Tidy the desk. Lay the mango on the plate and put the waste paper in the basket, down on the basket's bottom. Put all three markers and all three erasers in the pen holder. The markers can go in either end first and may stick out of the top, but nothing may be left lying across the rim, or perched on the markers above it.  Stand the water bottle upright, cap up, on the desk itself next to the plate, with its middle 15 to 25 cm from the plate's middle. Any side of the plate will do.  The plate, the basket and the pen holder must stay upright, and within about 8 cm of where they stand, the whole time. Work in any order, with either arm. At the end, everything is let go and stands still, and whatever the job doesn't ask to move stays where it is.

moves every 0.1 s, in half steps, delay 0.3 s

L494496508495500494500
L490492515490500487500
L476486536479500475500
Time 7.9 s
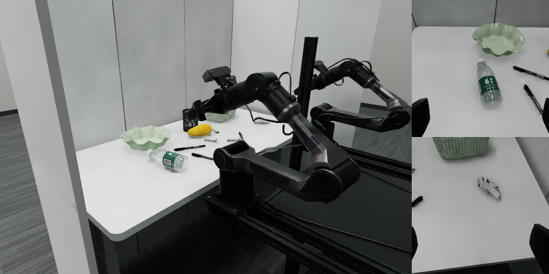C521 R611563556447553565576497565099 L500555443439546564571496570100

L467482553474500467500
L451490574469500458500
L441500586466498452500
L429522594465498448500
L421538597466496447500
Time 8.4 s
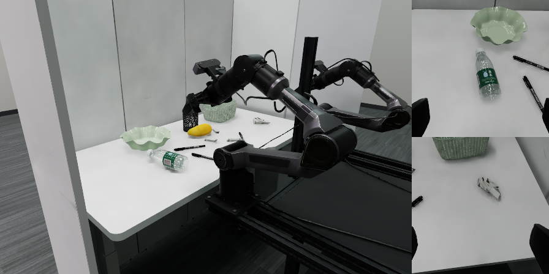C521 R611563556447553565576497565099 L496553449447562557571495571100

L417564598468496445500
L414582598469496447500
L417606590470494445500
L421622583472494447500
L436628566476494451500
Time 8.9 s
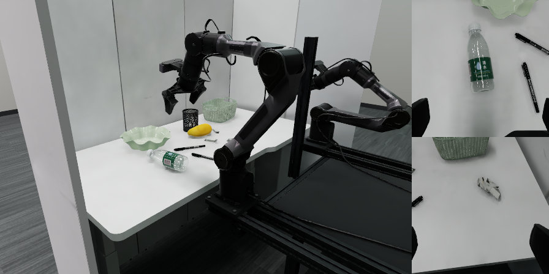C521 R611563556447553565576497565099 L480560468474590536566489574100

L446628554477494455500
L462606536484494466500
L474582525487496474500
L488544514493498484500
L497518508497500491500
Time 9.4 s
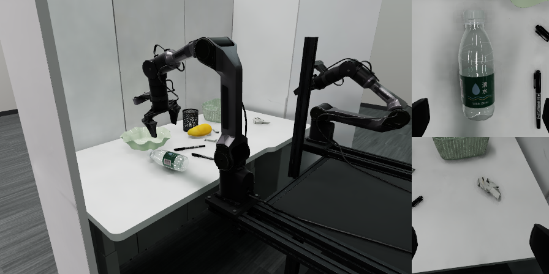C521 R611563556447553565576497565099 L465586483507599516557483580100

L501504504
hold
hold
hold
hold
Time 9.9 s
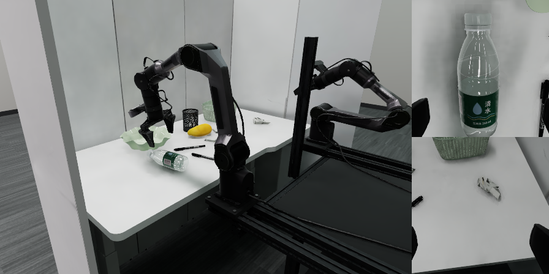C521 R611563556447553565576497565099 L462594485514598511555483582100

hold
hold
hold
hold
L506518497496500496500
